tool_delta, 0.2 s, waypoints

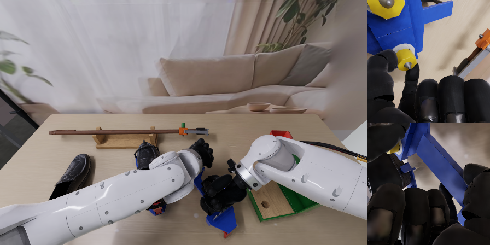R 78 545 182, -10 98 17, 89 1 45, 25, tips -10 -130 202, 8 -165 202, -4 -124 119, -5 -129 104, 21 -117 96. L 60 534 289, 9 99 -5, 44 1 90, 20, tips -14 142 202, 7 163 189, -4 128 108, 4 136 94, 15 128 80. Camera 622, -1 72 70, 100 1 0

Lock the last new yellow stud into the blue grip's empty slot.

R500499500500499500475t500500500i500500500m500500500r500500500l500500500 L503497503503499523480t499500500i501498498l500500500
